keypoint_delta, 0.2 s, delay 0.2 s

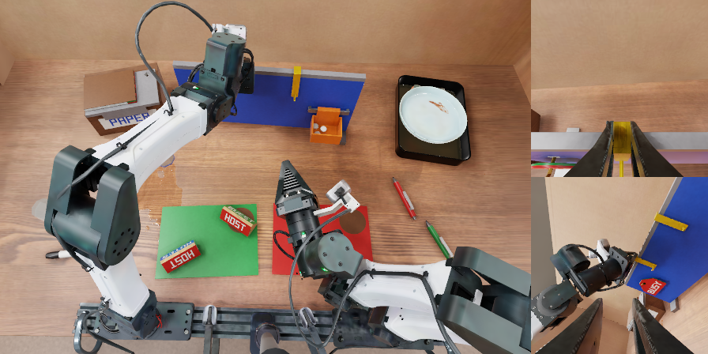R 48 555 292, -24 -16 96, 28 93 23, 27. L -63 564 567, 8 46 88, 100 0 -8, 15. Camera 799, 1 89 45, 100 -1 0

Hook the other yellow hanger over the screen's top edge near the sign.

R496488507463465489507577506 L500500500520500498480500502
